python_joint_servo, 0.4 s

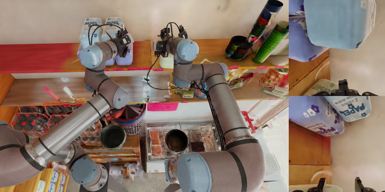R joints 92 -101 103 -153 -76 93, 580 -96 545, 84 25 -48, 50 -3 87, 50. L joints 46 -105 105 -155 -73 73, 543 69 573, 82 -40 -40, 43 -2 90, 0. Camera -160 0 1096, 57 0 -82, -2 -100 -1
right.servo_j([1.602, -1.764, 1.793, -2.663, -1.332, 1.623])
right.gripper.move(0.050)
left.servo_j([0.808, -1.832, 1.835, -2.710, -1.274, 1.276])
left.gripper.move(0.000)

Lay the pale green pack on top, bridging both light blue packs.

right.servo_j([1.526, -1.818, 1.885, -2.760, -1.293, 1.589])
right.gripper.move(0.045)
left.servo_j([0.792, -1.767, 1.851, -2.829, -1.294, 1.300])
